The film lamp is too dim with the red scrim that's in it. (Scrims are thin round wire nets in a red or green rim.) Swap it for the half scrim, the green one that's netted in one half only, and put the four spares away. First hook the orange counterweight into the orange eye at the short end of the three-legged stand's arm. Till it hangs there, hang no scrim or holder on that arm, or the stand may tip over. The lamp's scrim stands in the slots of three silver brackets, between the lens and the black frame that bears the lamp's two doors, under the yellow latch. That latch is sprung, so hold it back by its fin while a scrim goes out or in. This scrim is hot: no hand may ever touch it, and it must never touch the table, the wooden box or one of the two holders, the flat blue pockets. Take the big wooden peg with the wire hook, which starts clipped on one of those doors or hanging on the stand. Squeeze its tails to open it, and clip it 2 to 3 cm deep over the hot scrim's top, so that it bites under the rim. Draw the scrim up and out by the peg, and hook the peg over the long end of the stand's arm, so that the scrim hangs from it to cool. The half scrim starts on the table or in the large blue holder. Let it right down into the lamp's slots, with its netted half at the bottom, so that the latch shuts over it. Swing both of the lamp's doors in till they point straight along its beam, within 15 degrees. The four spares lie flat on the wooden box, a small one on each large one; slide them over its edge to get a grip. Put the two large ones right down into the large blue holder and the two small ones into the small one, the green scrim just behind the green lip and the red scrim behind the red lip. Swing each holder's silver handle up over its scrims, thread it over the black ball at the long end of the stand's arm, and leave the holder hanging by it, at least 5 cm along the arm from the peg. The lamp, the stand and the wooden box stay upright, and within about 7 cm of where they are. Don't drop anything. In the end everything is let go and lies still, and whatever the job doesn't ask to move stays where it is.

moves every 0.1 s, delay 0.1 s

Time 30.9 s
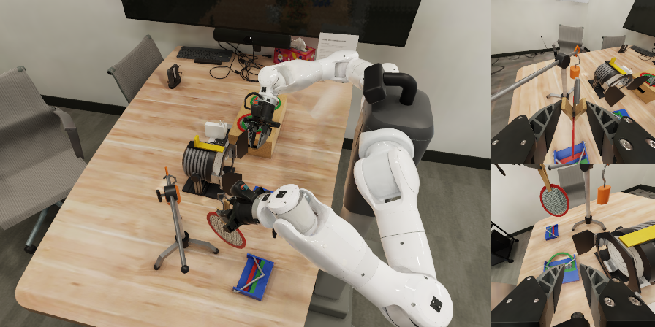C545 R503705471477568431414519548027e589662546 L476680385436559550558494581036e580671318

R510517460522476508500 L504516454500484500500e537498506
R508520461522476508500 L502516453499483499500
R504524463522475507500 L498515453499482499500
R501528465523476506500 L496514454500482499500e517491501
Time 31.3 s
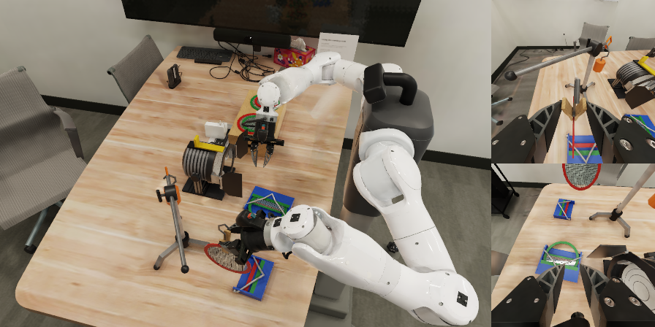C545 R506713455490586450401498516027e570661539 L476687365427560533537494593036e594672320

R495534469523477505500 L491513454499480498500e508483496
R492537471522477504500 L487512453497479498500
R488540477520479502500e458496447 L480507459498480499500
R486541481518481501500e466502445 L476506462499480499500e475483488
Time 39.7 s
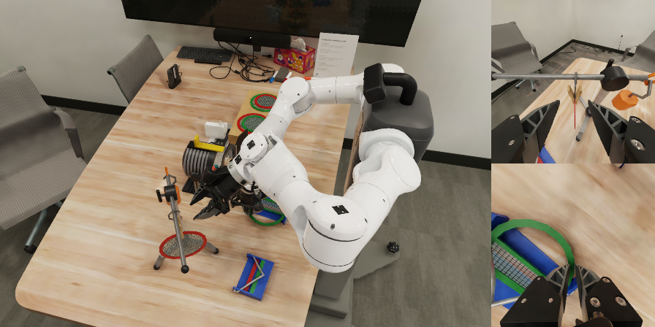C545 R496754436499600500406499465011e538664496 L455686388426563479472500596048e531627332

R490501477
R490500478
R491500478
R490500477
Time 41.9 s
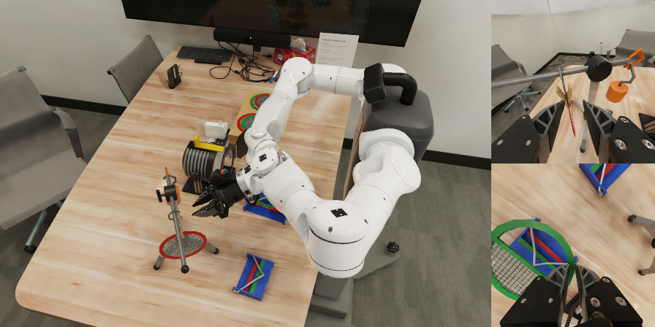C545 R499730440493600500408493461011e539650507 L454691393413550493498510599031e533628330

R504493537498498504490 L511529512487523512500e501506498
R497495531497499503490 L513529513486523512500
R493495524497501503490 L514527512485523513500
R487492519496502502490e513495517 L515525512484522513500
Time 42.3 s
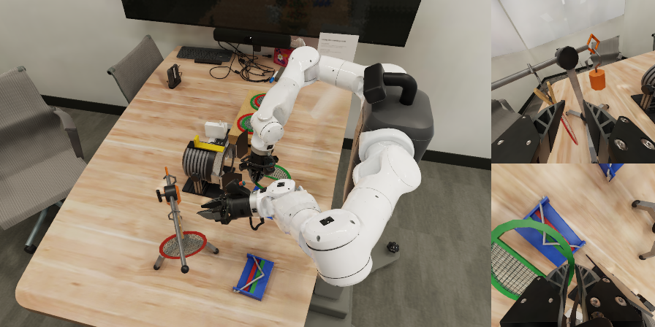C545 R500727455488599497409488460011e547648522 L458700400406530518527532591030e533632329

R483490517494502501490 L516523512484522514500
R487493511496502501490 L518521514484522515500
R495498504 L520520512483521515500
L524518515483521515500e489509509
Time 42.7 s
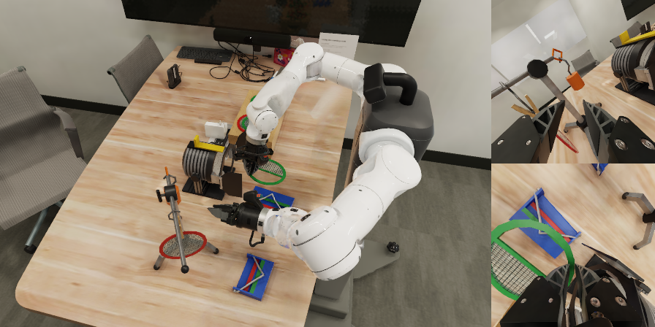C545 R496725460487599491408485464011e551647527 L466706407411513543542559569030e527635333

L526518515482521516500e492511506
L529517516483520517500
L531517517483520517500
L536518520483520518500e493512507
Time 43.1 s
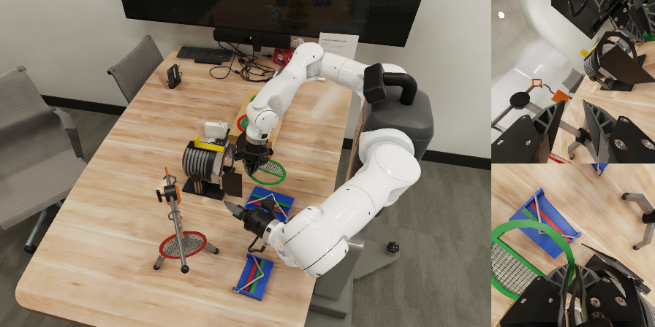C545 R496725460487599491408484463011e551647527 L478711416426503567539583539030e523640336

L539517520483520519500e497514503
L540518520485518518500
L542518522485518519500
L544519523486517519500e492513511
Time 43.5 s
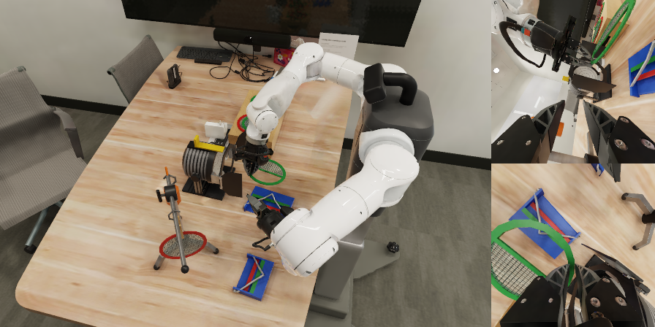C545 R496725460487599491408484463011e551647527 L494716424444500583521597514030e521645339

L543520521487516518500e495515508
L537518517489513515500
L534517517491512514500
L518512509494507507500
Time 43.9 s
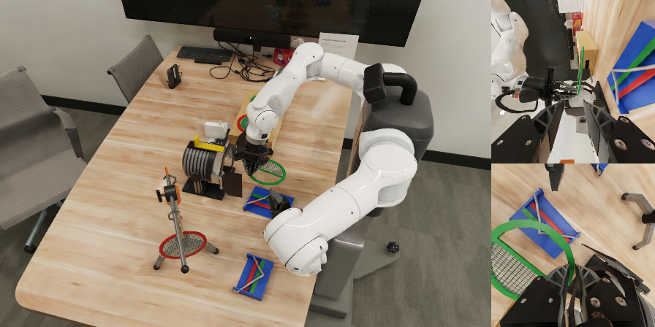C545 R496725460487599491408484463011e551647527 L514722435466501594491600496030e517652344

L503508501496502501500e499500501
L497505497497500500500e501497497
L497504497
L498505497
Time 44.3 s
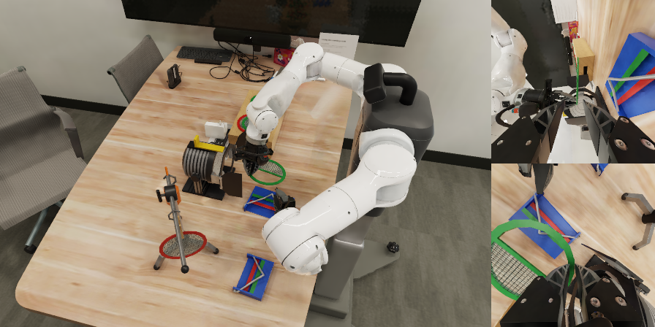C545 R496725460487599491408484463011e551647527 L518723437470501595486599494030e516654346

L498505497
L499504498
L499502499
hold
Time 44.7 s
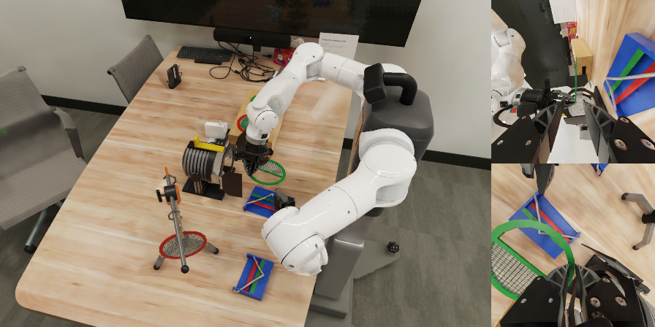C545 R496725460487599491408484463011e551647527 L517724436470503595487599493030e516653347

hold
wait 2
L497501509
L494503518
L493501523
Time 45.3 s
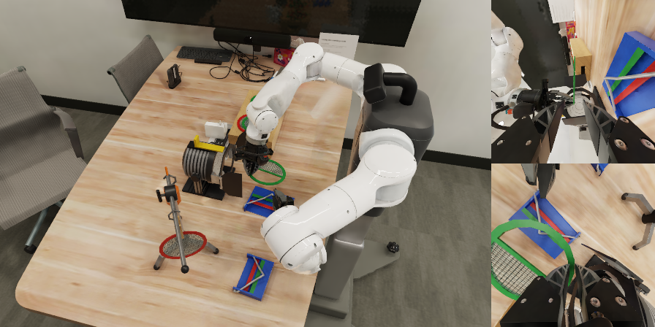C545 R496725460487599491408484463011e551647527 L516725438470504595487599492030e515654348

L493501523500500501500
L493500521
L494500519
L496500514
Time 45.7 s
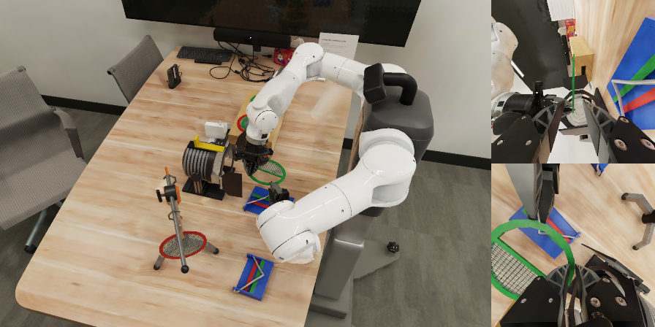C545 R496725460487599491408484463011e551647527 L513726447470504595487599492030e513656353

L497499510
L498500505500500501469
L499500502500500501469
L500500500500500500484
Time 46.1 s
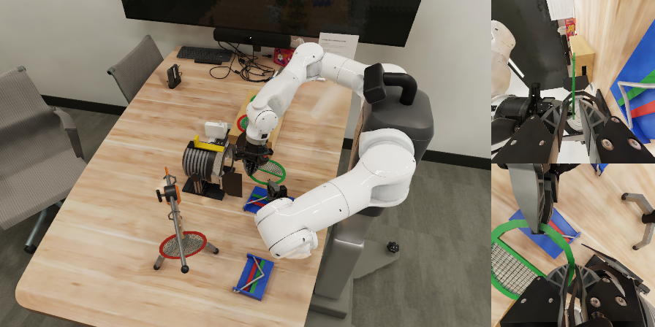C545 R496725460487599491408484463011e551647527 L512726451470504595486599492016e512657355

hold
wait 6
R500500500501500500515
R500500500501500500515
R500499500500500501512
